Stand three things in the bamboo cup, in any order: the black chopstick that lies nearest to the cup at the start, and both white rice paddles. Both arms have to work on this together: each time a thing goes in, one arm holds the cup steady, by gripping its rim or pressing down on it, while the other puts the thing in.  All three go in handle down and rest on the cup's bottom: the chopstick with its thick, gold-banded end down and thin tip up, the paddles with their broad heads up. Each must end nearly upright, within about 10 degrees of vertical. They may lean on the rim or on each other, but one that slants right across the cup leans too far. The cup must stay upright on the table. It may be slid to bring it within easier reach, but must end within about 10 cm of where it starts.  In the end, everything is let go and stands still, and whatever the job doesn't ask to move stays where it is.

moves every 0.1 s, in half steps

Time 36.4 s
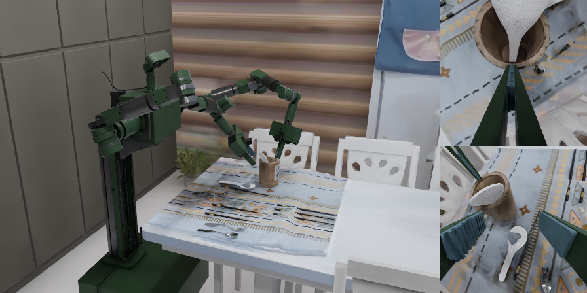C520 R535677689561578515499520402072e468586606 L564684711473594478439501579000e546605799

R490598491490534547500e541538570
R476588505492530546500e537540570
R467576514495526544500e531540567
R462562523498524541500e525536561
R464548529498520535500e519532557
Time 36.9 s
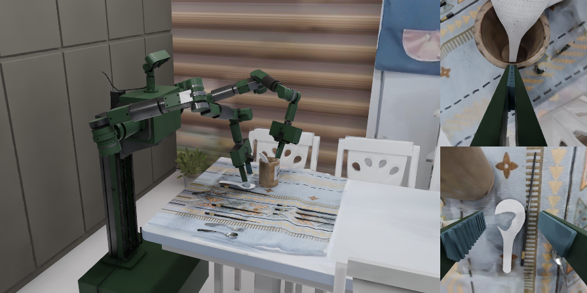C520 R527701691522598497464505407072e478597624 L564684711473594478439501579000e546605799

R467534532500514528500e516528548
R474522527501508521500e510520533
R485512516500504513500e505512519
R496504506e501504508
hold
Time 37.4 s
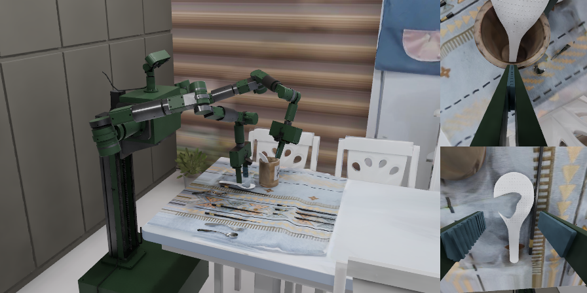C520 R523705695508600496458500409072e480601631 L564684711473594478439501579000e546605799

hold
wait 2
R494508507501500502500
R487514516
R485516518503500503500
R492512512e507522495
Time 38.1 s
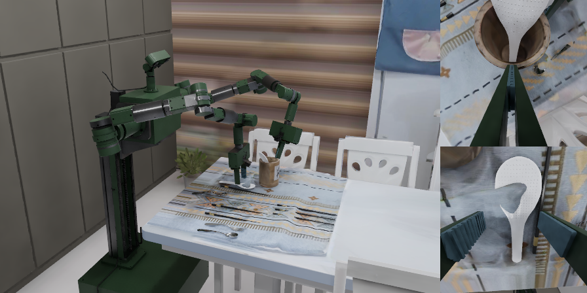C520 R521708698507600497458500409072e481603633 L564684711473594478439501579000e546605799

R493516509e507528497
R491522510501500502500
R492518507
R500516500
R505520496
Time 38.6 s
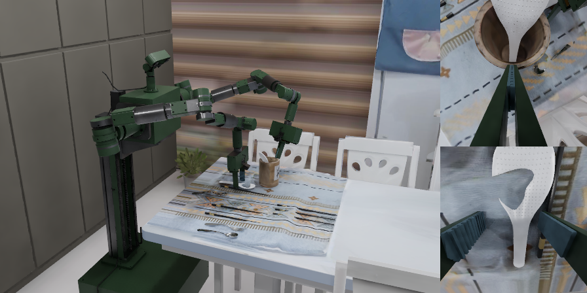C520 R520712699505600498458500409072e482608632 L564684711473594478439501579000e546605799

R509512490e506526487
R512502487e504522483
R510502488
R511502489
R511502489
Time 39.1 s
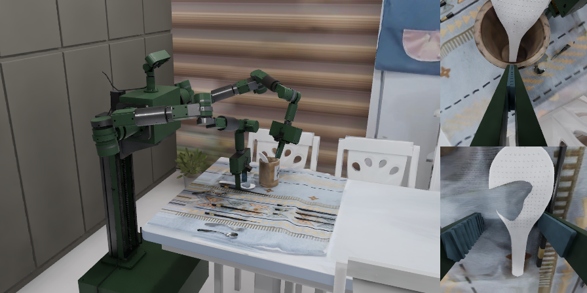C520 R522713697505600498458500409072e483612630 L564684711473594478439501579000e546605799

R510500492
R510500492
R510502492e503518490
R509500495e503520490
R507502495
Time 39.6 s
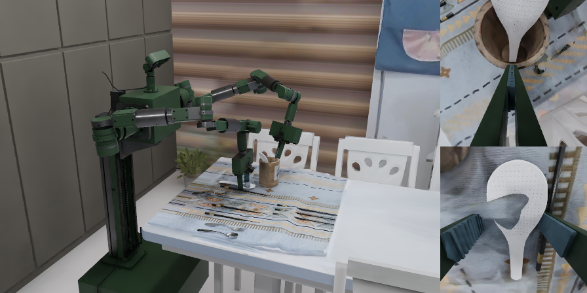C520 R525713696505600498458500409071e483614628 L564684711473594478439501579000e546605799

R507502495
R507500495
R509502495
R505502496
R505500496
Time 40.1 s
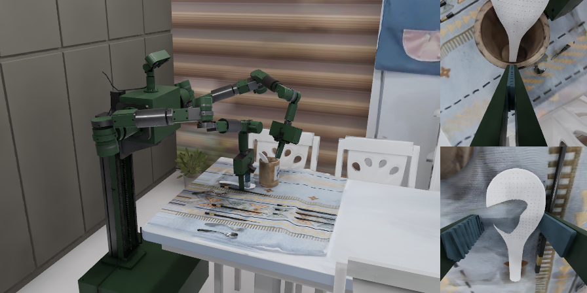C520 R526713695505600498459500409071e483615628 L564684711473594478439501579000e546605799

R507502495e502516495
R507502495e502518495
R505502496
R507502495
R507502495
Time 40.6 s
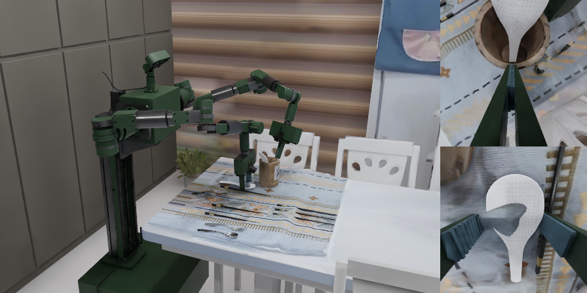C520 R527713694505600498458500409071e483617627 L564684711473594478439501579000e546605799

R509502495
R509502495
R509502495
R507502495
R505502496e500514496
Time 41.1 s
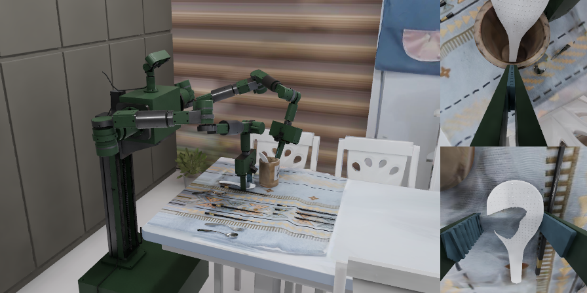C520 R528713694504600498457500409071e483617627 L564684711473594478439501579000e546605799

R503500497e500514496
R503502497
R503502497
hold
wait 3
R497470499502492489500
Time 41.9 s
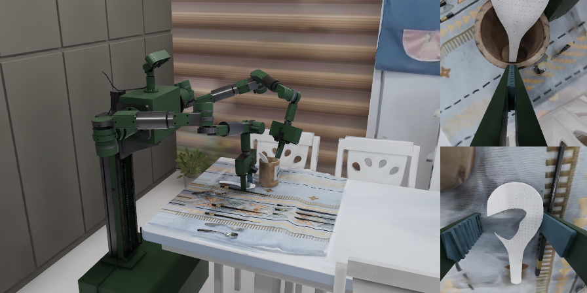C520 R528713693506600499459501409071e483618625 L564684711473594478439501579000e546605799

R494440500505486479500
R495448498505486473500
R499466498505486468500
R501476497504484466500
R500478496503486467500
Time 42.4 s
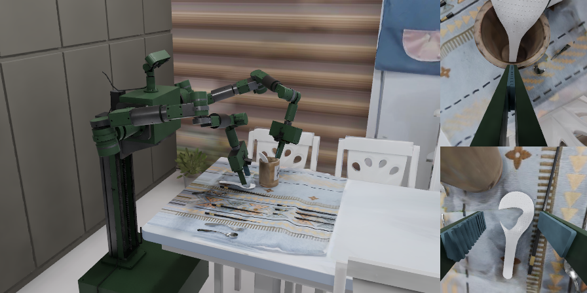C520 R527703693533594506474515404071e479606615 L564684711473594478439501579000e546605799

R499478496501486468500
R499478498501486468500
R501478497501486468506
R499478498498486467506
R502478499498486467500
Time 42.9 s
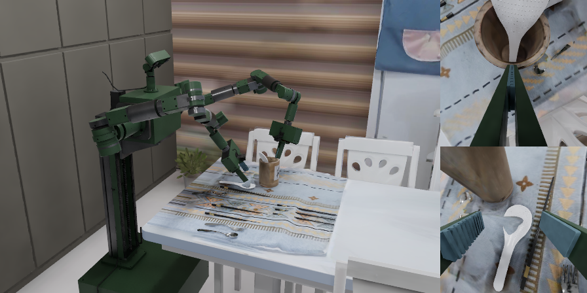C520 R527698692560579512492520402077e476598613 L564684711473594478439501579000e546605799

R503478503501484468500
R505478502501486468500
R507478502498486467500
R508478504499486468500
R508480504501486468500
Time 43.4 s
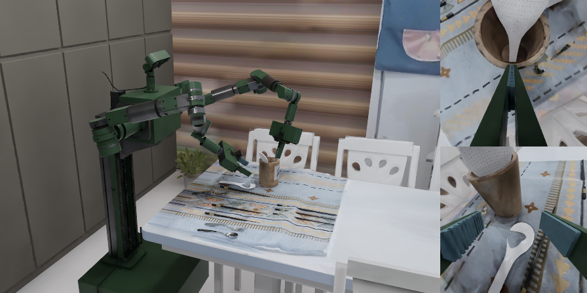C520 R530690693580557521512519403077e476598612 L564684711473594478439501579000e546605799

R512478504500486466500
R513480506499486468500
R515480507499486468505
R517478506501486468505
R520478508501486468500
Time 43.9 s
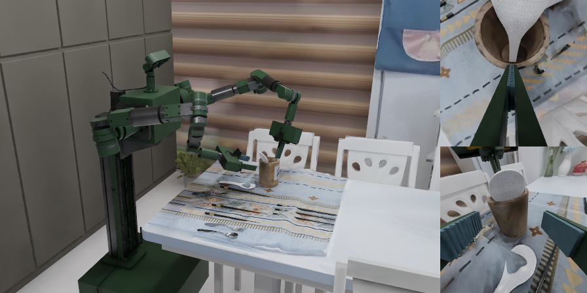C520 R534684695590530533531512406081e478607609 L564684711473594478439501579000e546605799

R520478508501486468500
R520478508501488468500
R520480508501488468500
R520480508501488468500
R520478508501490468500
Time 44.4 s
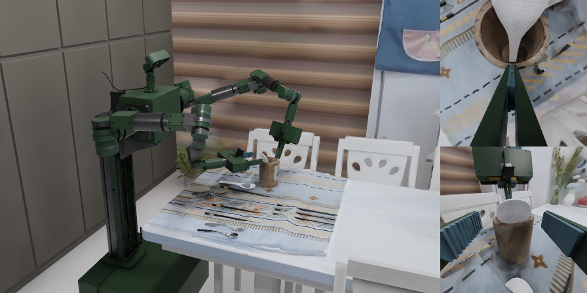C520 R539678697590504543543502410081e479616607 L564684711473594478439501579000e546605799

R510488505502494482500
hold
hold
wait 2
R508502504500500500494
R513504506500500500494
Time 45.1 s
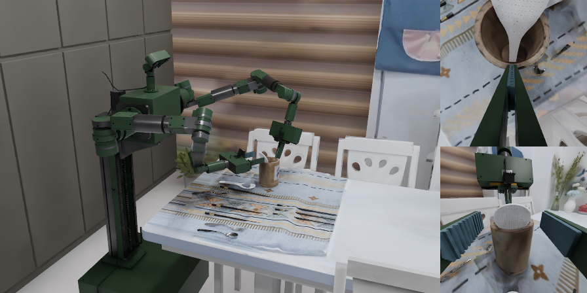C520 R542677697589496545545499411077e480620607 L564684711473594478439501579000e546605799

R513504506
R513504506
R511504507
R508502505
R508502505
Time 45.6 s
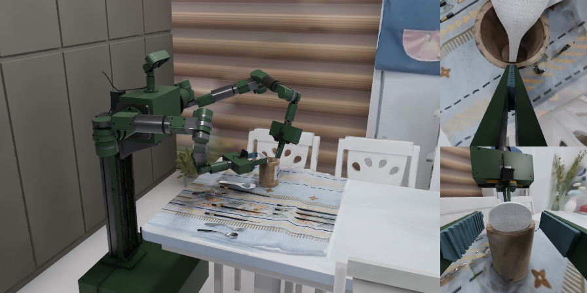C520 R545678698589496545545499411076e480620608 L564684711473594478439501579000e546605799

R508502504
R508502504
R508502504
R505502502
R505502502
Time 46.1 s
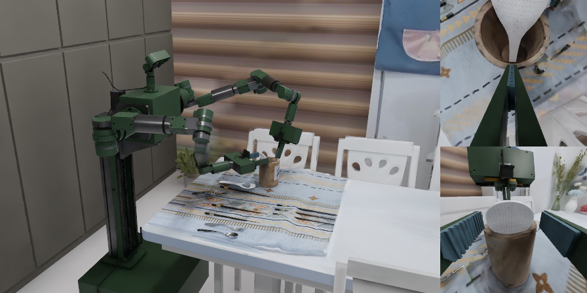C520 R547679699589496545545499411076e481621609 L564684711473594478439501579000e546605799

R505502502
R505500502
R505500502
R505502502
R503502503
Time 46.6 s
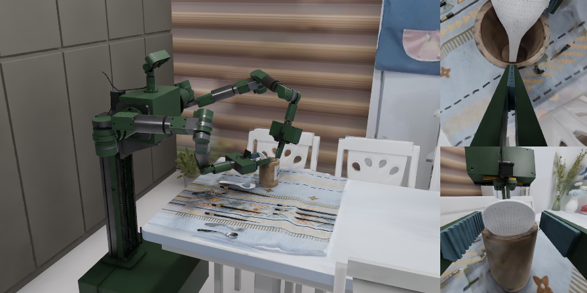C520 R548679700589496545545499411076e481621609 L564684711473594478439501579000e546605799

R503502503
R505502502
R505502502
R505500502
R503500503500500500474
